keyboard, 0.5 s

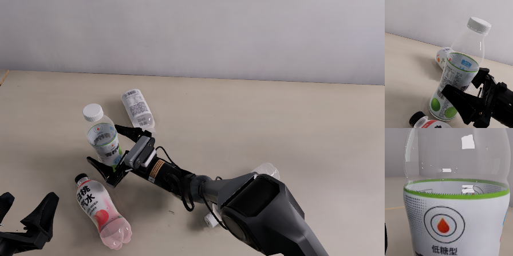R -209 574 401, -88 -16 44, 44 0 90, 98. L -292 479 213, 19 15 97, 94 -31 -13, 99. Camera 677, 0 79 62, 100 0 0

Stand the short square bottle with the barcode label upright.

R> d21 r11 s10 k1 e1 l5 L> d35 r33 w96 k19 e2 j9
